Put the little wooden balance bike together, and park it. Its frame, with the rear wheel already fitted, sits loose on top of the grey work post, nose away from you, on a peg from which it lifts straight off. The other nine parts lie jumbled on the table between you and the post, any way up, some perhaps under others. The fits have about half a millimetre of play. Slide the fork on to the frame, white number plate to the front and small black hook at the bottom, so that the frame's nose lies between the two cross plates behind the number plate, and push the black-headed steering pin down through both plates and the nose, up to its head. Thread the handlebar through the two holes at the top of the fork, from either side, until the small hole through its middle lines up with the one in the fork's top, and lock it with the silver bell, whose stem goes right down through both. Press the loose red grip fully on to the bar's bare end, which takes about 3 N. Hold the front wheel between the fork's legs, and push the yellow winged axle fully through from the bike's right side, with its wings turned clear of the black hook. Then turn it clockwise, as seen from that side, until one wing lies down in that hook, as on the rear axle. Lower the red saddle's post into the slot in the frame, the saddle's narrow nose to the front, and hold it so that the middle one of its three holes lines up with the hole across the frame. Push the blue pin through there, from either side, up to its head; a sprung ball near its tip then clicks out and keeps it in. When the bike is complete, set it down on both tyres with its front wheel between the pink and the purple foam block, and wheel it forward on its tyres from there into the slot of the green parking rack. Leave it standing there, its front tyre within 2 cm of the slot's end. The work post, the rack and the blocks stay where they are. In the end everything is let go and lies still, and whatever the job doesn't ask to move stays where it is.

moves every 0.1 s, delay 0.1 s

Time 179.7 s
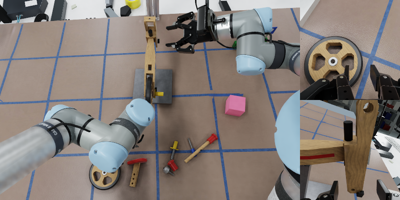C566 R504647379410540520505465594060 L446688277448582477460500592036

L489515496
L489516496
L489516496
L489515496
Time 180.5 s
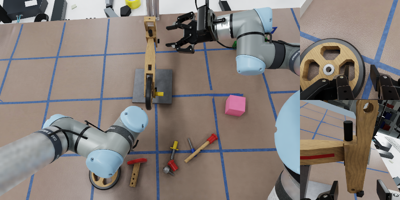C566 R504647379410540520505465594060 L441695275448582477460500592036

L496505499
L497503499
L497502500
L498501500500500501465
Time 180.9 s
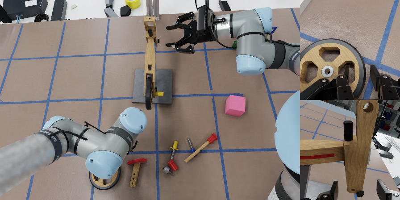C566 R504647379410540520505465594060 L441696275448582477460500592036

L498501500500500501465
L499500500500500500465
hold
L499500500500500500479
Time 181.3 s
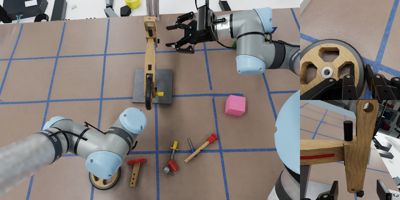C566 R504647379410540520505465594060 L440696275448582477460500592018

L499500500500500500482
L500500500500500500482
L500500500500500500482
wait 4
L500493500
L500485500
L500463500
L500442501
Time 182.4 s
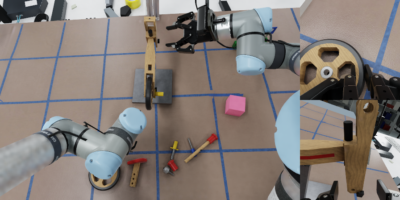C566 R504647379410540520505465594060 L440694274448582477460500592018

L500448501
L500460501
L500475501
L501487501
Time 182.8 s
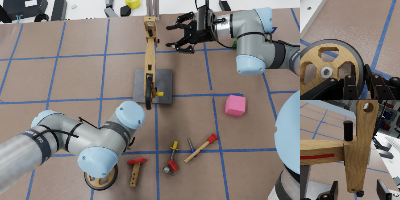C566 R504647379410540520505465594060 L440683275448582477460500592018

L501494501
hold
L501503500
L501505500
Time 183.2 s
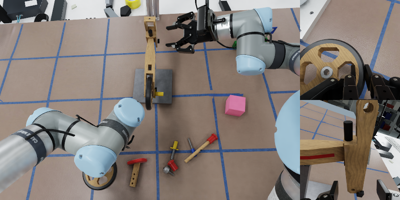C566 R504647379410540520505465594060 L440680275448582477460500592018

L500505500
L500505500
L500504499
L499502499
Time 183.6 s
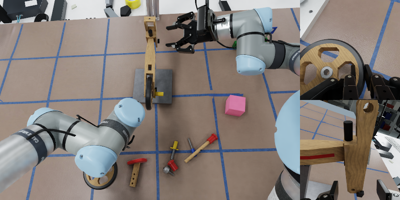C566 R504647379410540520505465594060 L440681275448582478460499592018

hold
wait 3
L501498503
L506497514500501498490
L513494531500502495490
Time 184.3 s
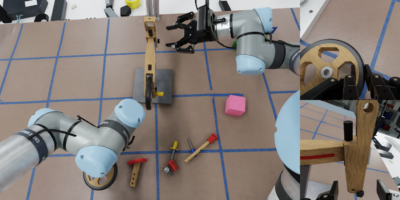C566 R504647379410540520505465594060 L440681275448582477460500592018

L521491552501504492490
L528487574501505489490
L534484595502507486490
L538481615502509484490
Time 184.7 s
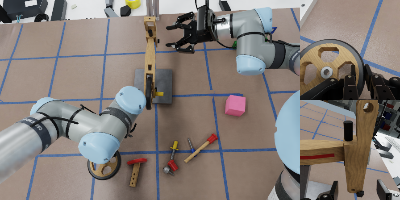C566 R504647379410540520505465594060 L445679288453586479463502593018

L539478631503511482490
L530482605503509486490
L529480614504510485490
L527478623506511484490
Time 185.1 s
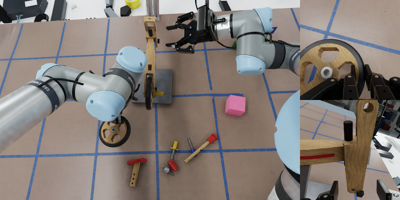C566 R504647379410540520505465594060 L454674316463592484471505596018

L521482600505509487490
L520479614507511486490
L517477623508513485490
L513481600507511488490
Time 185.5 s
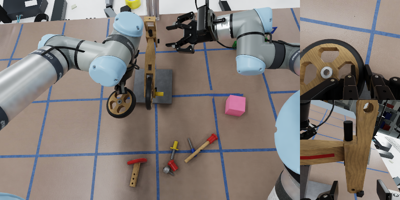C566 R504647379410540520505465594060 L459670342474596491480504598018

L510478611508513488490
L506476617510515488490
L503473626512517487490
L501478600510514490490
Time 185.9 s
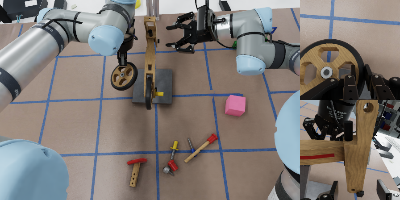C566 R504647379410540520505465594060 L462664370483599500491498600018

L497478600511514490490
L494478595511514491490
L491477595512515492490
L489478590512514493490
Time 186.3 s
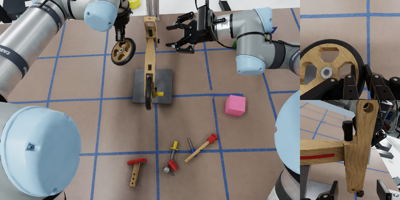C566 R504647379410540520505465594060 L461659394492599511503490599018

L489480580511513494490
L489483565510511496490
L492487547507508497490
L494492530505505498490
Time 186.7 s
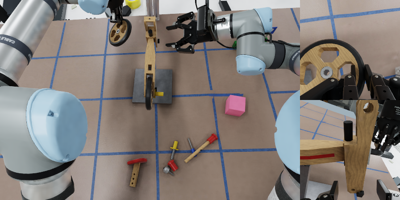C566 R504647379410540520505465594060 L458654412499598520513480597018

L497495517503503499490
L498498509
L499499505
L500499503
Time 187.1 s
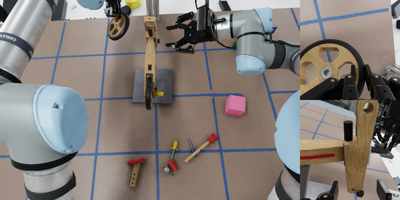C566 R504647379410540520505465594060 L457653416500598522515478596018

L500500502
hold
L502502501500500499490
L508507502499501495490
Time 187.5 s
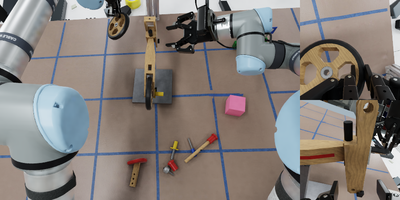C566 R504647379410540520505465594060 L457653416500597522515478596018

L518514503499502490490
L529521504498503483490
L539527504497504477490
L548532504496504471490
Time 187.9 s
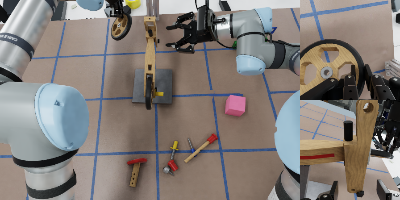C566 R504647379410540520505465594060 L462656418510597522515477596018

L555532504495505466490
L559529504495505463490
L559523503495506460490
L557516503496506459490
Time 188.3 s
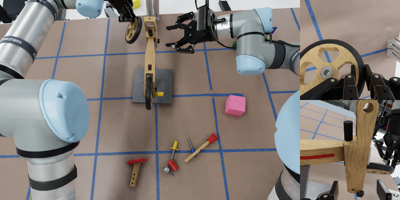C566 R504647379410540520505465594060 L475664419538591517512477597018

L552509502497505459490
L546502502497505460490
L538496501498504463490
L530493500498503467490
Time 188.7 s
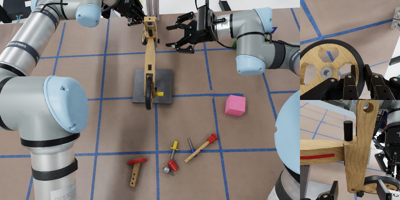C566 R504647379410540520505465594060 L488666420567573513508476597018

L522492500498503473490
L515493499499502480490
L509495499499501487490
L505498499499501493490
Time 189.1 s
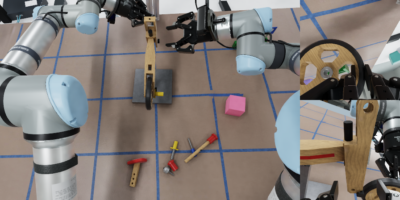C566 R504647379410540520505465594060 L493664420581557511505475597018

L502500499499500496490
hold
hold
hold
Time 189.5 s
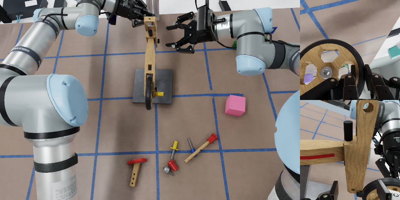C566 R504647379410540520505465594060 L494663420583555510504475597018

hold
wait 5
R501503498
R504512491500499496500
R508525480500496491500
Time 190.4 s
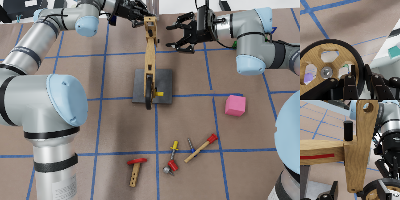C566 R504647378410540519505465594060 L493664420583555510504476597018

R513540466500493485500
R518552448500489480500
R522562430499484477500
R526567414498479476500
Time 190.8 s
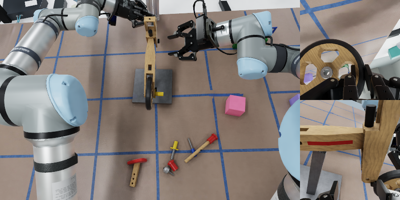C566 R508657370415551514494465593060 L493664420583555510504476597018

R529566400497475476500
R530560393495472479500
R529551394495472482500
R526540404495474486500
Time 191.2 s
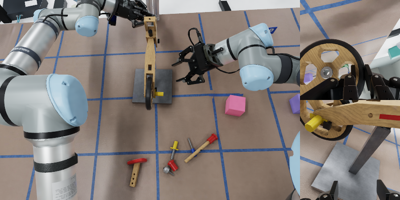C566 R514673346426567496469471591060 L493664420583555510504476597018

R521528425496480490500
R514517450497486494500
R508509470498492497500
R504505484499496498500
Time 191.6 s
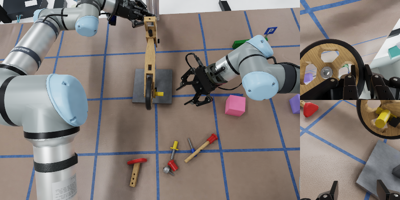C566 R519680330433572483453477585060 L493664420583555510504476597018

R502502492
R501501496
hold
hold
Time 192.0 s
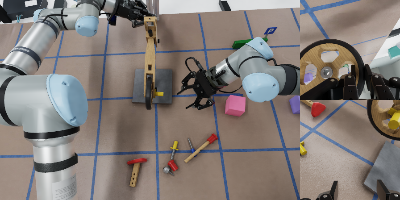C566 R520680328434573481452478585060 L493664420583555510504476597018

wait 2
R498504495499495499500
R493512480496484495500
R488522458492468491500
R486527437488452488500
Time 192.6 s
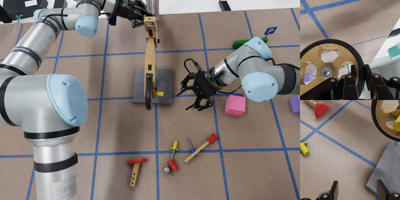C566 R519682325438574475445480581060 L494664420583555510504476597018

R488525423485440488500
R494517422483438489500
R498509435485446492500
R501503455488462495500
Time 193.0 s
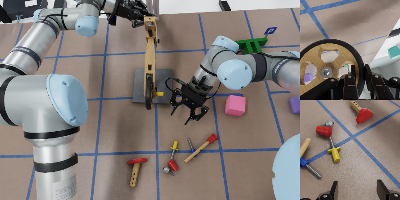C566 R516688307465574443412496548060 L494664420583555510504476597018

R502500474492477498500
R501500487496488499500
R501500494498494500500
R500501498
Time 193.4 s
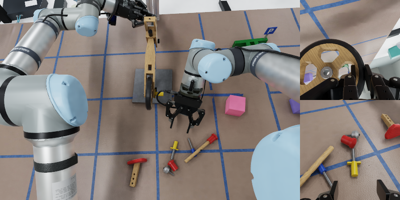C566 R516688300479571433405500530061 L494664420583555510504476597018

hold
hold
hold
hold
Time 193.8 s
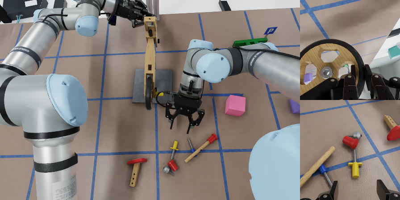C566 R516688300480571432404500528061 L494664420583555510504476597018

hold
hold
R499504496500501500470
R498508492500501500470
R497512488500501500470
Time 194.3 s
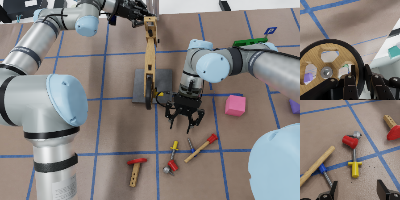C566 R516688300480571432404500529061 L494664420583555510504476597018

R497511488
R496513487500500500481
R496514486
R495515485
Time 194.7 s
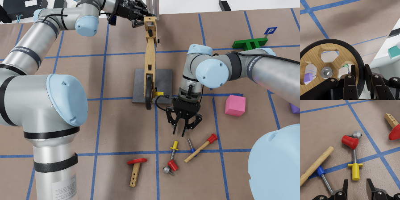C566 R515691297479571432404500529031 L494664420583555510504476597018

R496513487
R496514486
R496514486
R496513486
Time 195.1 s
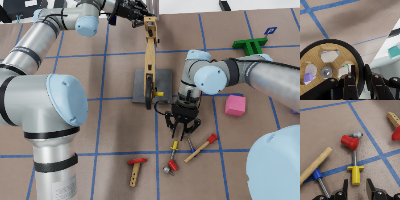C566 R514695294479571432404500529031 L493664420583555510504476597018

R497512487
R497510490
R498508492
R498506494
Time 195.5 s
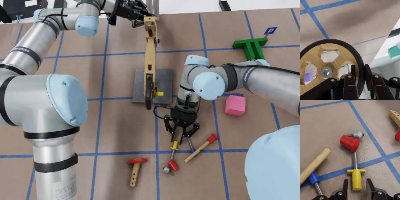C566 R513697291479571432404500529031 L493664420583555510504476597018

R499504495
R499502496
R500501497
R500501498500500500470
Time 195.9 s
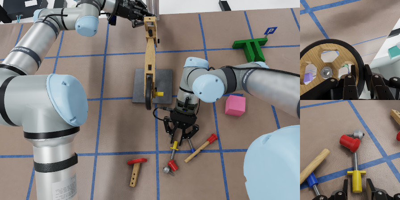C566 R513698290479571432404500529031 L493664420583555510504476597018

R500500498500500500470
R500500499500500500470
hold
R500499500500500500481
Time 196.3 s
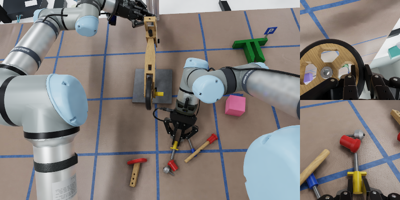C566 R513699290479571432404500529014 L493664420583555510504476597018

R500499500500500500486
R500499500500500500486
R500500500500500500486
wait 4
R500493500
R500486500
R500463500
R499442501
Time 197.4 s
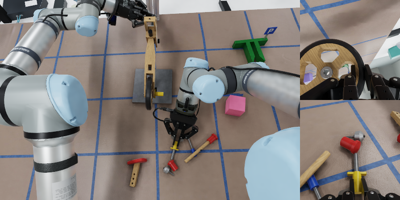C566 R513696290480570432404500529014 L493664420583555510504476597018

R508437497506506500490
R516438492511511500490
R528444486516516500490
R537450481519520500490
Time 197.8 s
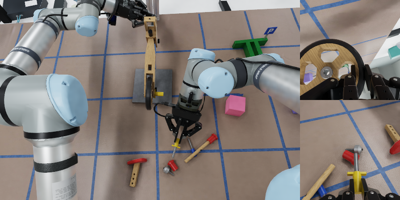C566 R515682289476574437406498534014 L493664420583555510504476597018

R531464484516516500490
R522477488511511500490
R513487493507507500490
R507494497503503500490
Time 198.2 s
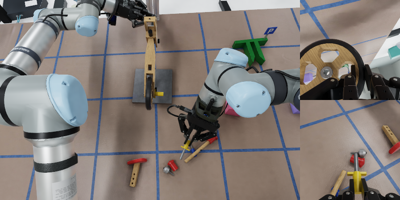C566 R522673285469581450411493545014 L493664420583555510504476597018

R503497499
R502499500
hold
hold
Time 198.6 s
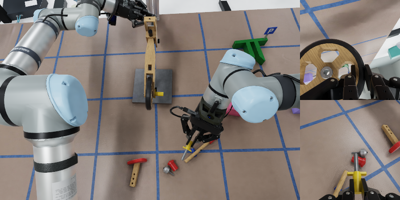C566 R523672285468582452412493546014 L493664420583555510504476597018

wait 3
R498500500
R494498498499499503490
R487494496497499508490
R479489494495498513490
R471483493493498519490
R463476494492498525490
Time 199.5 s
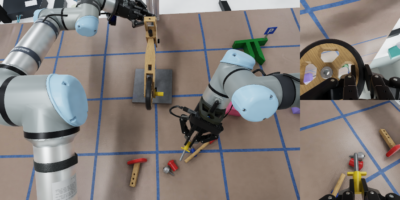C566 R520671284463578449412488545014 L494664420583555510504476597018

R456469497491499530490
R450462501492500535490
R446455508492503539490
R443449517494507542490
